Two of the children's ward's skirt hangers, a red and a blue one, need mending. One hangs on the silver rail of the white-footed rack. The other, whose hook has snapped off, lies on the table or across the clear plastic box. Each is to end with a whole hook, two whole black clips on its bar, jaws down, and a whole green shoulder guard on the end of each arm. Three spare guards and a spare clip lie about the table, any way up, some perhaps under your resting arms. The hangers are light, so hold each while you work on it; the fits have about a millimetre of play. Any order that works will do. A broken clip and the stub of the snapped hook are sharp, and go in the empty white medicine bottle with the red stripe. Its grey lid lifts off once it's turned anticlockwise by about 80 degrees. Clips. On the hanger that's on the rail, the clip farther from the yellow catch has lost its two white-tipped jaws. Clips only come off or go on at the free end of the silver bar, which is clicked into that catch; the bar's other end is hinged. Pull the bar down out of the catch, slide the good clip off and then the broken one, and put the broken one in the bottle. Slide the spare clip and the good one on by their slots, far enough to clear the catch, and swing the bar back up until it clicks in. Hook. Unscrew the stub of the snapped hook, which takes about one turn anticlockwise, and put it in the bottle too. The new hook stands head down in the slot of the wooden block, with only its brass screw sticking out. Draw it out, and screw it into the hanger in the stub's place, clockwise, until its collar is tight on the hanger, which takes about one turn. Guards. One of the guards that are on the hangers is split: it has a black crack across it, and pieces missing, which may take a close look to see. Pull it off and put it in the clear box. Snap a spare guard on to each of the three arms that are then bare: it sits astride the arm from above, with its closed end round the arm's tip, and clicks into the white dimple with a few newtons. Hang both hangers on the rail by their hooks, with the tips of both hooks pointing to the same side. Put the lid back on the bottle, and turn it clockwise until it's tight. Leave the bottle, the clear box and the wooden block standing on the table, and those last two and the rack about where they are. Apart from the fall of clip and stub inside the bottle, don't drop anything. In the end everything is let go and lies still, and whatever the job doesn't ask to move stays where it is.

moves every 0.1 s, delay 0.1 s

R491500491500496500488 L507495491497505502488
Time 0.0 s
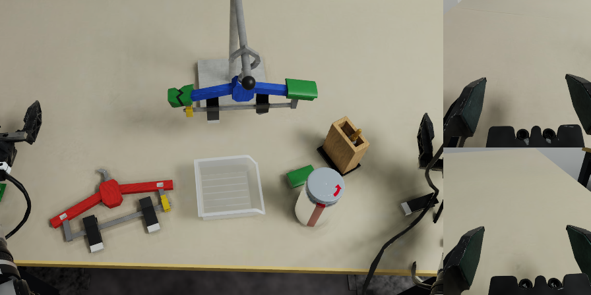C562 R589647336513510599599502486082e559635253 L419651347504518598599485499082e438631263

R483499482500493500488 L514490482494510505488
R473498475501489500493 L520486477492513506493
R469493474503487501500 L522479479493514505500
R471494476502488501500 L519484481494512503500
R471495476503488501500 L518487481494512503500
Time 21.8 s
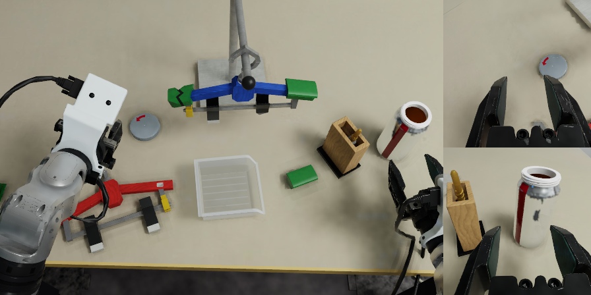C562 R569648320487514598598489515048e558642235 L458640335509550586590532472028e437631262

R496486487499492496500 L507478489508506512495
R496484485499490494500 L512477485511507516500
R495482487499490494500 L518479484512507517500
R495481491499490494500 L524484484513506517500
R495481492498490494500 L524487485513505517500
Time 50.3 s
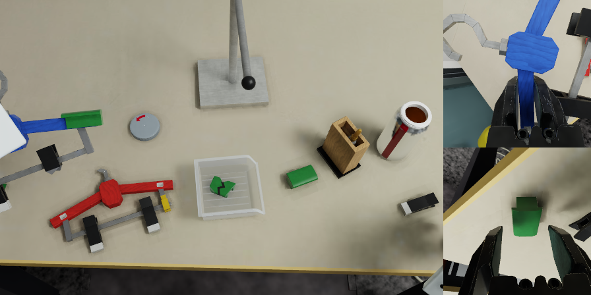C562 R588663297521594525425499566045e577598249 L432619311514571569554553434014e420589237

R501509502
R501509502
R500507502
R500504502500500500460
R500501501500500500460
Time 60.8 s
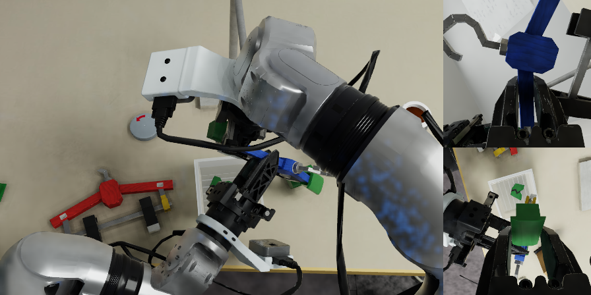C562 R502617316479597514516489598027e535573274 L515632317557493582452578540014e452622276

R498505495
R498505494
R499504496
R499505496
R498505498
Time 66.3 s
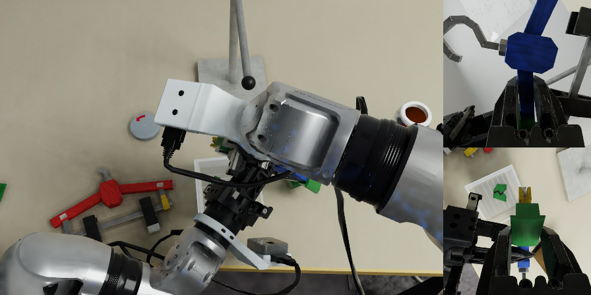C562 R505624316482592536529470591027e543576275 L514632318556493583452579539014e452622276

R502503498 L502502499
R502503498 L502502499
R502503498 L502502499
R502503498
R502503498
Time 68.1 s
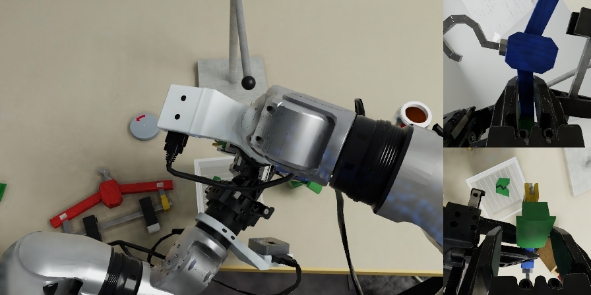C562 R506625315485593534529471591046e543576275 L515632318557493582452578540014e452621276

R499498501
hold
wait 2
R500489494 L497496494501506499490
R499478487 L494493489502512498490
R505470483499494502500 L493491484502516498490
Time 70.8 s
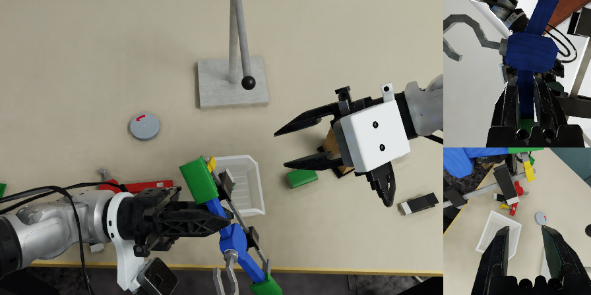C562 R517612307411545497470446579032e568594266 L502616288595474485530571564014e429602267

R490503478508487518500 L491495491500514499490
R492501484506490514500 L492496495500509499490e501502501
R490500489504494510500 L494497497499507499490e500504500
R489500492502496507500 L496495499500505499490
R489502493501498504500 L497495500501504499490
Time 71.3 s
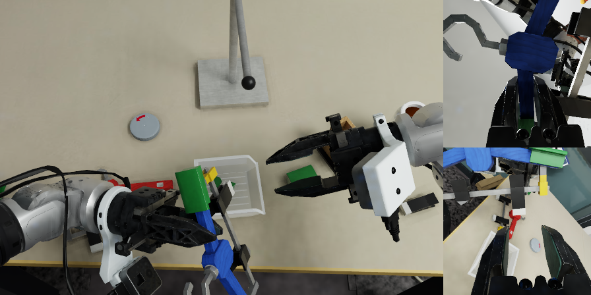C562 R514614301405529490472434570032e568600266 L500614284591473469541570558014e431602268

R489504493500497503500 L497496500500503499490
R490505493499497503500 L497496500500503499490
R491505493499498503500 L497496500500503499490
R491505493499498503500 L498496501500502499490
R493505494499498502500 L498497501500501499490
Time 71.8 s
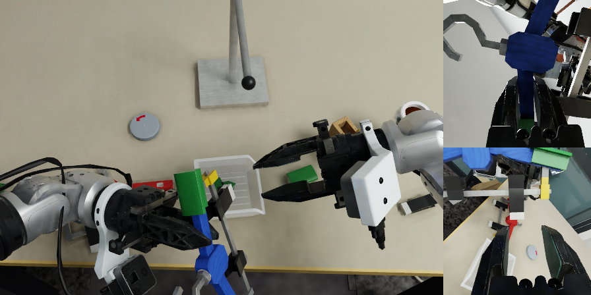C562 R510615300404527488473432568032e568601266 L499614282589472463545570556014e431602269

R496503496 L499497502
R497502496 L499498503
R498502496 L500498504
R498502496 L500498504
R498502497 L500498504
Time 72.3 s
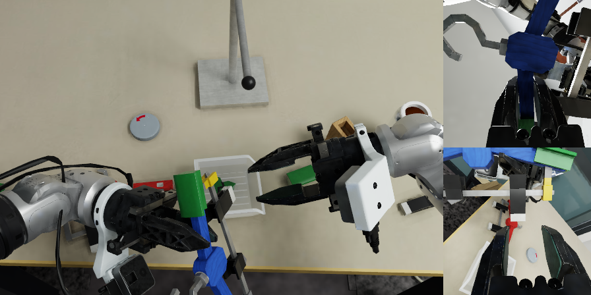C562 R509616299404526487472432568032e568601266 L498613282588472461546569555014e431602269

R499501498 L500498503
L500498503
L500498502
hold
hold
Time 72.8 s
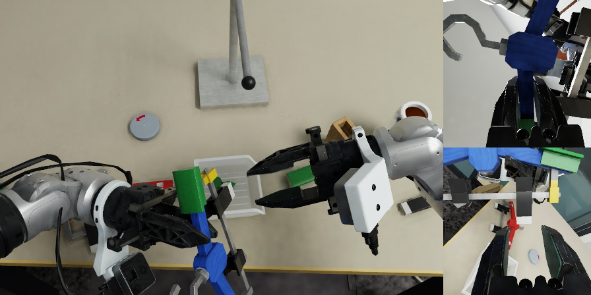C562 R509616299404526487472432568032e568601266 L498613283588472462546569555014e431602269

hold
hold
hold
R493501499
R487502498500501499500
R488503498
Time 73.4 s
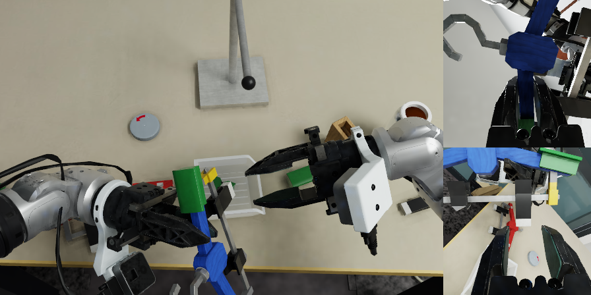C562 R507616298404524487474433569032e567601266 L498613283588472463546569555014e431602269

R490503498501501497500
R492503500
R491503500
R493503500
R492502500
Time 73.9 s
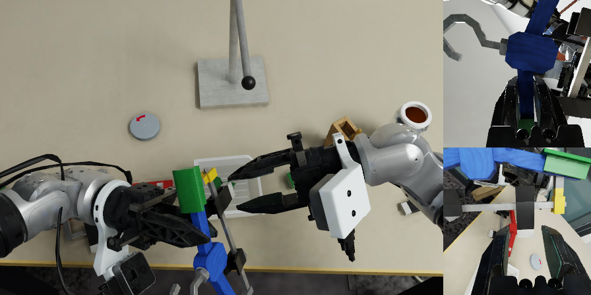C562 R503618297404526487473433570032e567601267 L498613283588472462546569555014e431602269

R492502500
R492502500
R495501500502500499468
R497501500502500499468
R499500500502500499482
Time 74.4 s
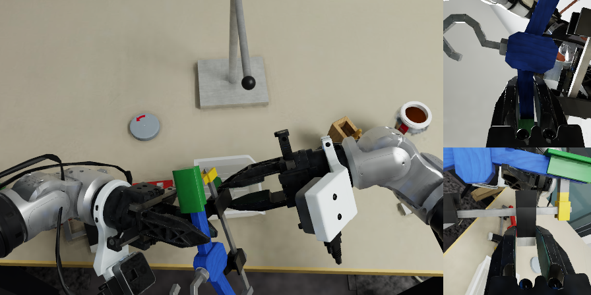C562 R501618297404526488473433569018e566601268 L498613283588472462546570555014e431602269

R499500500502499499483
R499500500501499499483
R500500500501499499483
R500500500
hold
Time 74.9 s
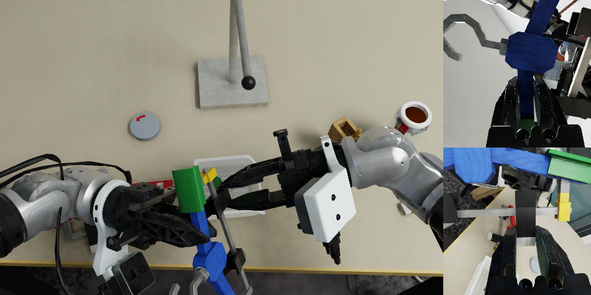C562 R501618297404526487473433569018e566601268 L498613283588472463546570555014e431602269

hold
hold
R502503503496502500490
R504506506492505501490
R506509508488507502490
R507511510487508502490
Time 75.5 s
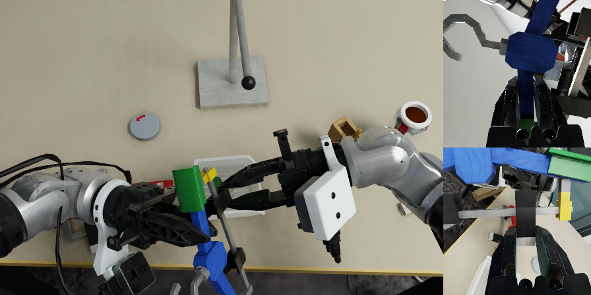C562 R501619298404525487474436572018e566602268 L499613283589472463545570556014e431602269

R509513511486509501490 L499499498
R509513510486509501490 L499499498
R508513508486508501490
R508513508486508501490
R509514507486508501490
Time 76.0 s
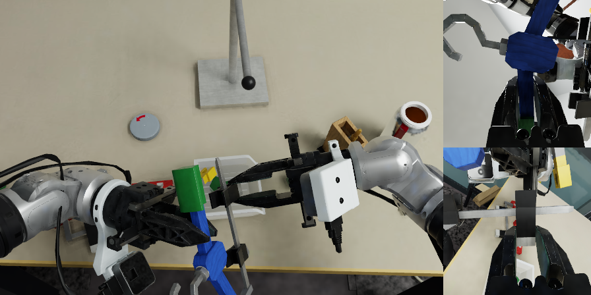C562 R504624301403522493483449585018e566604267 L498613283589472463545569556014e431602269

R508514507486508501490
R505507512490506501490
R502500518494504500490
R500494525496503500490
R499490527498503501490
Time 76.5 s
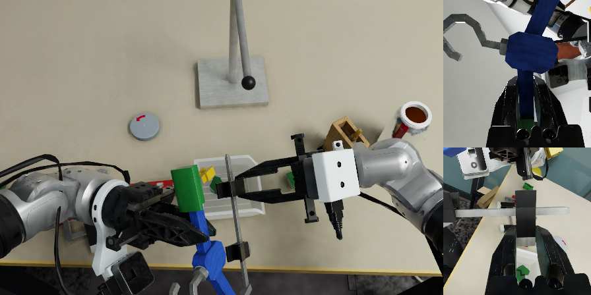C562 R505626306402521495486459590018e565606268 L498613283589472463545570556014e431602269

R500490525498504501490
R501493517499504501490
R501494515499503501490
R500494513
R500493514
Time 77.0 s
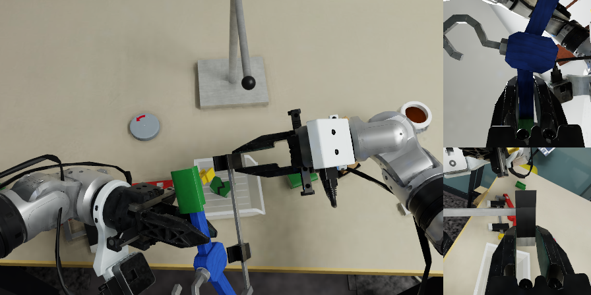C562 R505624312402521496487460591018e560607272 L498613283588472463546569556014e431602269

R501493513
R501494512
R501494511
R501493511
R501494509
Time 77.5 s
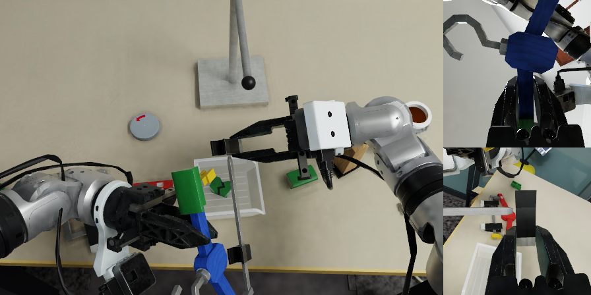C562 R504623316402521496488461591018e557608275 L498613283588471462546569555014e431602269

R502495506
R502496504
R502496503
R502497503
R501497502
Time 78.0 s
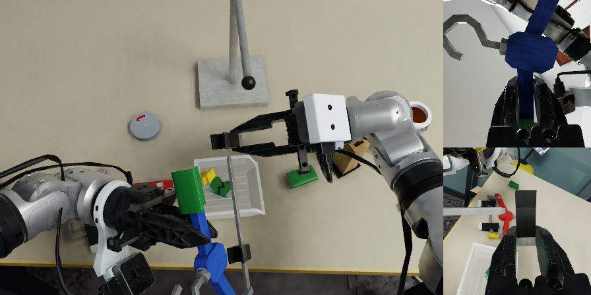C562 R504622317402521497489461591018e555608275 L498613283588471462546569555014e431602269

R501497502
R501498501
hold
hold
hold
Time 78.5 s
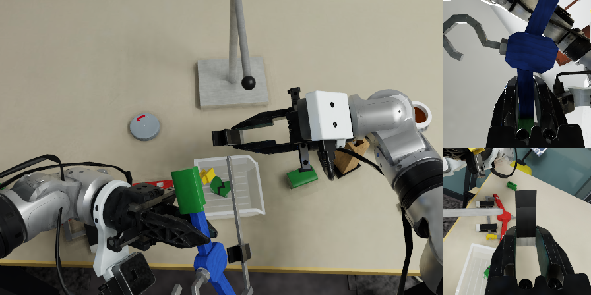C562 R505621318402520498490461591018e556607275 L498613283588472463546569555014e431602269

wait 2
R507504505498502496490
R515506510497503492490
R526514506495505488490
R532521500494507486490
R528522494494505486490
R526526491493504485490
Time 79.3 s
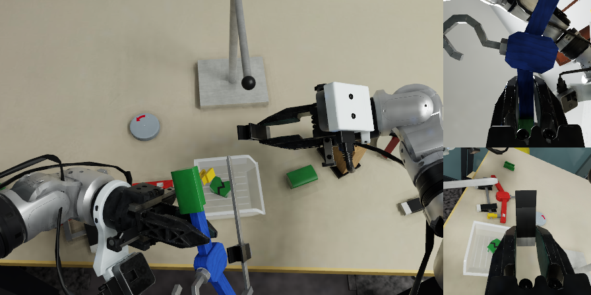C562 R515625320406535505493467594018e559605273 L498613283588472463546569555014e431602269

R529528491492505484490
R529524492493505486490
R529525491493504485490
R530526491493505485490
R529525492494505486490
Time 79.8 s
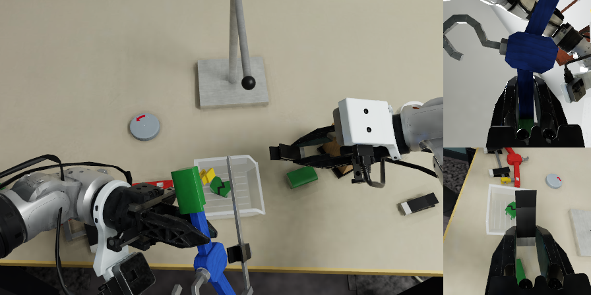C562 R529635317417555508495478597018e565602269 L498613283588472462546569555014e431602269

R530525492494505485490
R533526491493506484490
R531525491493505485490
R531524492493505485490
R533525492493506485490
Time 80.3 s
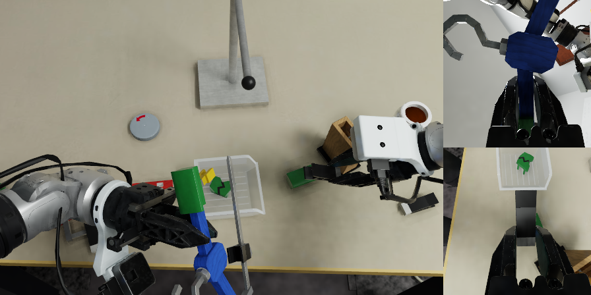C562 R539643314429569509498486599018e568601266 L498613283588472462546569555014e431602269

R533523493494506485490
R535524492494506485490
R537527491493507484490
R535524492493507485490
R530525492494506487490
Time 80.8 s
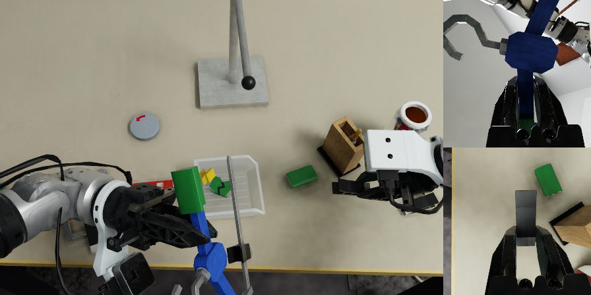C562 R553652312446584509506494600018e568601266 L498613283588472462546569555014e431602269

R526525492494504489490
R522524492495503490490
R515516494497502493490
R511515495498501495490
R508517495497501496490
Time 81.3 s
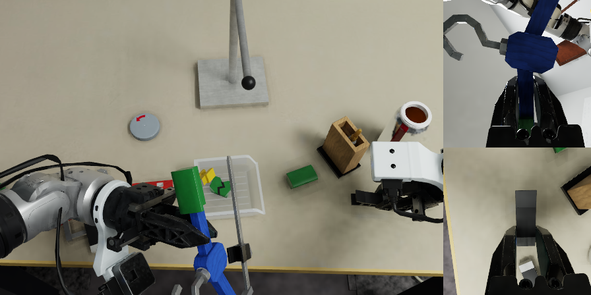C562 R558658311453588508510496599018e568603266 L498613283588472462546569555014e431602269

R508517496498501496490
R507514496498500497490
R506511496
R506511496
R504511496
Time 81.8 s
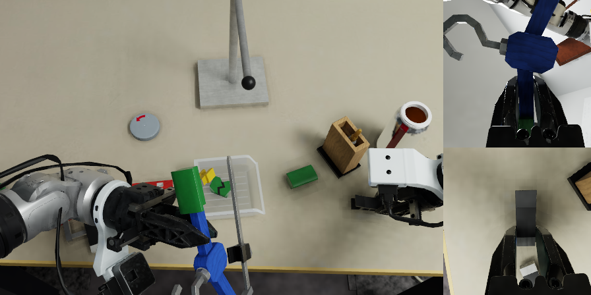C562 R559662311456589508510497599018e566606267 L498613283588472462546569555014e431602269

R503512496
R503510497
R503507497499500499521
R504504497499500499521
R503504496499500499517
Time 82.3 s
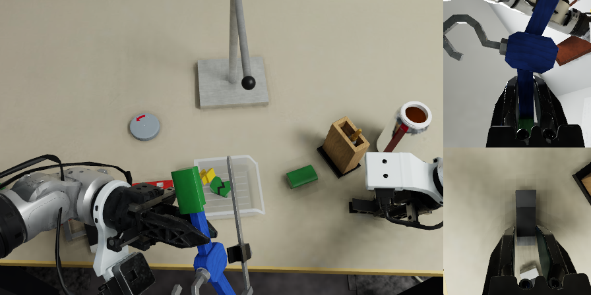C562 R559665311456589507510497599035e565609268 L498613283588472462546569555014e431602269

R504504496
R503504495
R503503496
R502502497
R502502498
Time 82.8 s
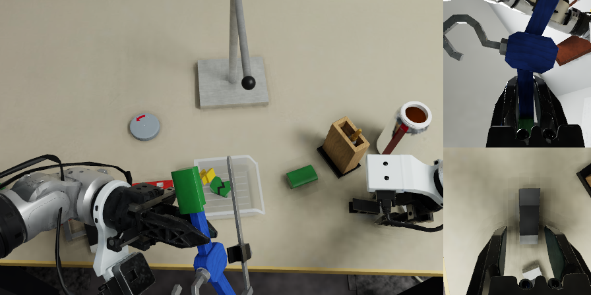C562 R559665310456589507510498599037e566609267 L498613283588472462546569555014e431602269

R502501499
R502501499
hold
hold
hold
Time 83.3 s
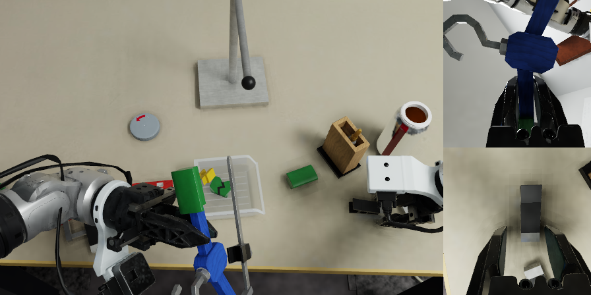C562 R560666310457590506510498599037e566607267 L498613283588472462546569555014e431602269

R503487500 L499502504493498500490
R506475499 L498503508485496499490
R501466499504494500500 L497504511478495498490
R493466497508487500500 L497504512477494498490
R484473496511482499500 L497504512477494498490
R479479497512480499500 L497504512477494498490
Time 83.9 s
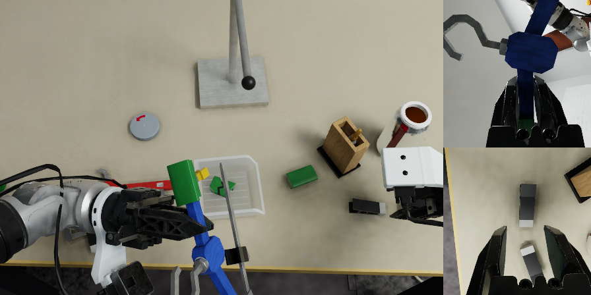C562 R560653309457590509500490599037e570600263 L497615287590463477543581540014e431604268

R476484498512480499496 L497505512476494498490e496513495
R476485498513480500500 L497505512476495498490e495513494
R476485498513480500500 L496502512477495498490
R476484499513480500500 L496499512478495497490
R476483500514480500500 L496501511477495497490
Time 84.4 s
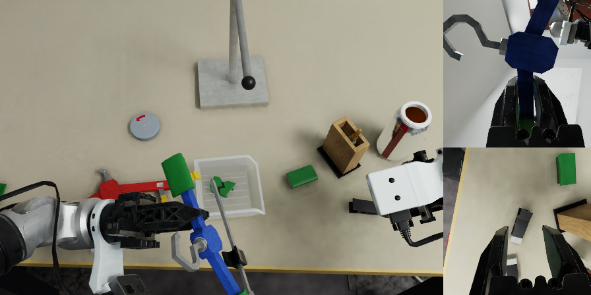C562 R552647307455589512472474592034e572594259 L496618292591458499542589515014e429608267

R476483500515480500500 L496503510476496497490
R475483500515479500500 L496504510476496498490
R475482500514479500500 L495504510475496498490
R475481500514480500500 L495504510475496497490
R476481499515480500500 L494504510475497497490
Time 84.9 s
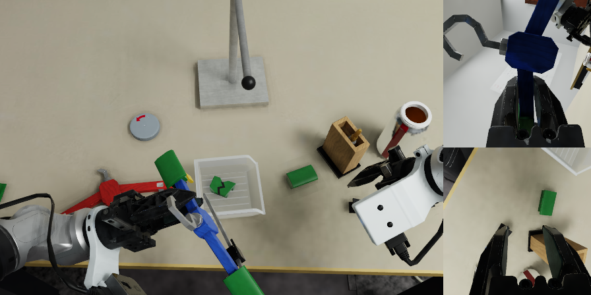C562 R543641305453587516448458574034e573591258 L494619296589459519543589489014e428608265

R476482499515480500500 L494505510475497497490
R476482499515480500500 L494505510475496497490
R475481499514480500500 L495505510476496497490e495501494
R475481499514480500500 L495504510476496497490e495500494
R475481499515479500500 L495504511476497496490
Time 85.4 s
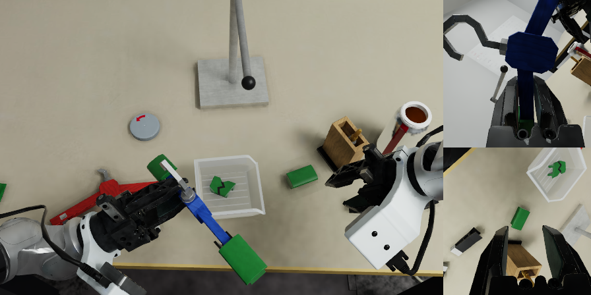C562 R535635304449584519430447548034e572589257 L491623301587468538546580463014e427607263

R475481498515479500500e499502503 L495503511476497496490
R475481498515479500500e498502504 L495507511476497496490
R474480499515479500500 L494507512476496497490
R474480499515479500500 L494509513476496497490
R475481498514479500500 L493510515475496497490
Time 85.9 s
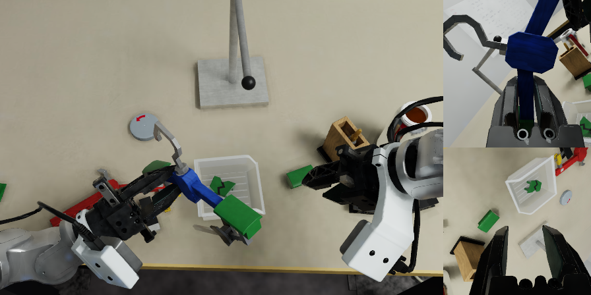C562 R526629302445581519420442515034e572589259 L489625306583481552551563442014e426605263

R475481497514480500500 L493513516475497497490
R475481497515480500500 L493514518476497497490
R476480497515480500500 L492515519476497497490
R475480497515479500500 L493516520476497498490
R476481497514479500500 L492516521476497498490
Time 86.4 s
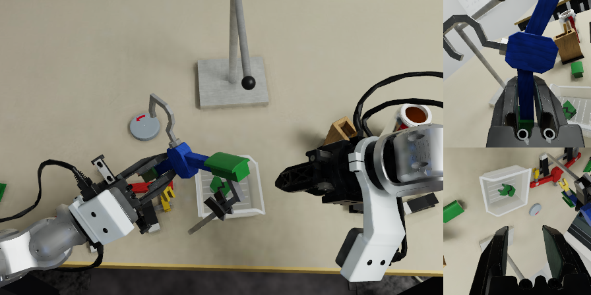C562 R517623300440578517420444480034e569588262 L486631313580499560555539426014e427603263

R477481498514480500500 L492517521477497499490e502500502
R477482499514481500500 L494511514485498499490e500502500
R478483499514483501500 L497503508493499498490
R483487499511487501500 L500497502
R485492500508491501500 L500497501
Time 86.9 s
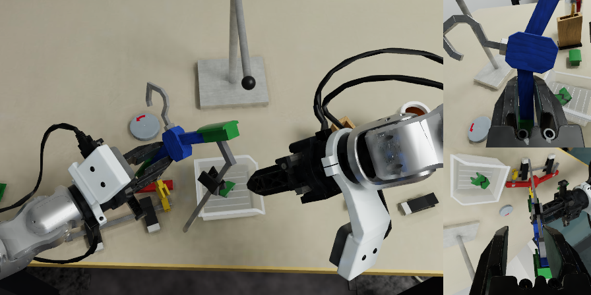C562 R510618299437576516428450451034e566588266 L484636318579512561557522421014e427602264

R486498500505494501500 L501497500
R486500500503495501500 L501497500
R488500501503496501500
R488500500503496501500
R489500501503497502500
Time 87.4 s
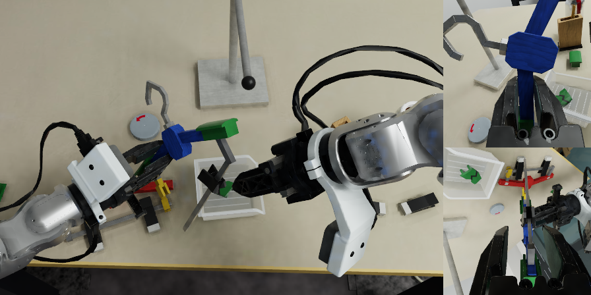C562 R506619300437576515431453445034e564588268 L484635318579511560557522421014e427603264

R488500501503497502500
R491498501502498502500
R493496500
R495496499
R495496499
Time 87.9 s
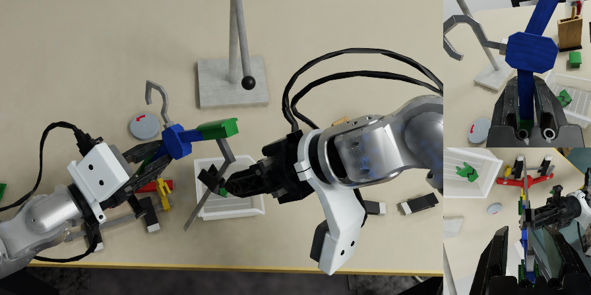C562 R504620300437576515432454443034e563589269 L484635318579511560557522421014e427603264

R495496499
R495496499
R496496499
R498498499
R499498499
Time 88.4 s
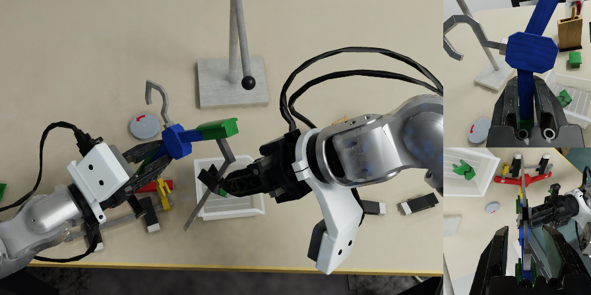C562 R503620300436575515433454442034e563589269 L484635318579511560557522421014e427603264

hold
hold
hold
R496505502501499500500
R493509504
R493509505502499499500
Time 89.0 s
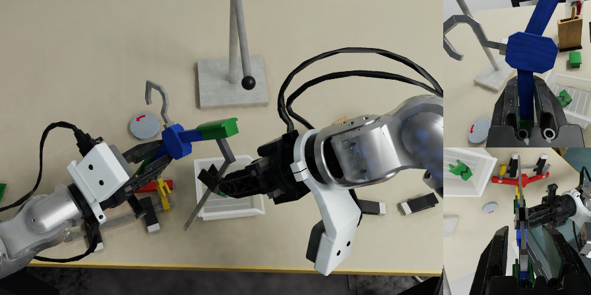C562 R502621300435574514434453441034e562590270 L484635318579511560557522421014e427603264

R495508505
R495508504
R495508504
R497507503
R497508502
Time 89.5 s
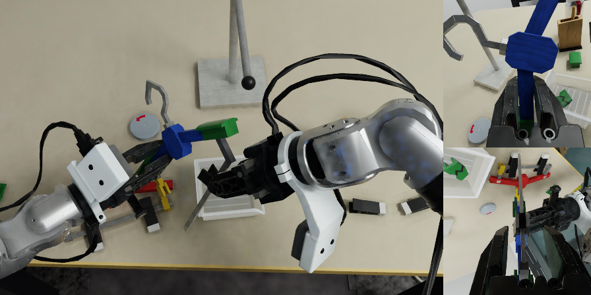C562 R499623301435574514434454441034e561592272 L484635318579511560557522421014e427603264

R497509502
R496508503
R499506502501500499466
R500504502501500499466
R502503502501500499480
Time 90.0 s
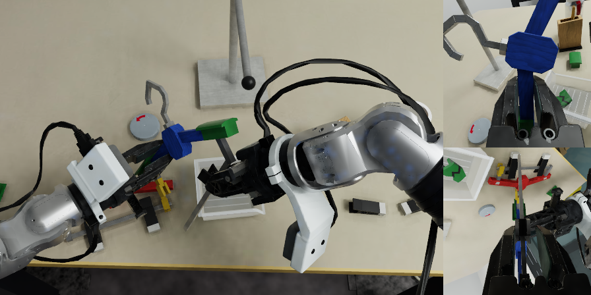C562 R498625302435574515434454441013e560593273 L484635318579511560557522421014e427603264

R500501501501500499487
R500501500501499499487
R500502500501500499487
hold
hold
hold
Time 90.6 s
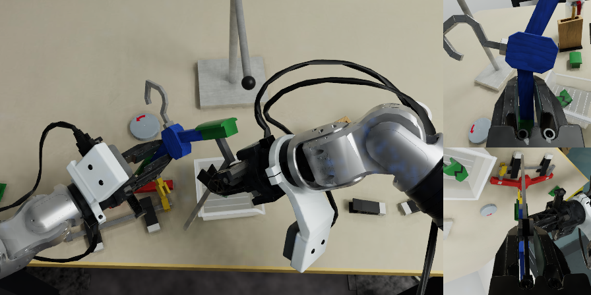C562 R498626302435575515434455440013e560594273 L484635318579511561557522421014e427603264

hold
R497509498
R493518495
R488528492
R485533490
R484535490
